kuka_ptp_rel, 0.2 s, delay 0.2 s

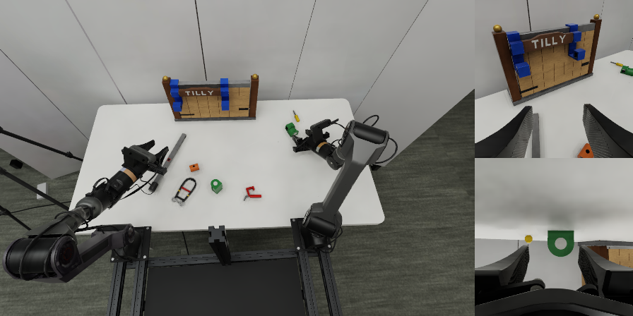R joints -28 123 -39 -56 -54 10, 406 -349 37, 80 34 -50, -39 92 -1, 60. L joints -2 64 -9 46 -44 -28, 272 194 215, 83 -50 -24, -52 -85 0, 49. Camera -171 -48 936, 47 -2 -88, -5 -100 0

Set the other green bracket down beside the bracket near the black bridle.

R: PTP_REL {A1 1.80, A2 2.03, A3 -2.20, A4 1.85, A5 0.36, A6 -0.10}
R: GRIP(60.0)
L: GRIP(49.4)
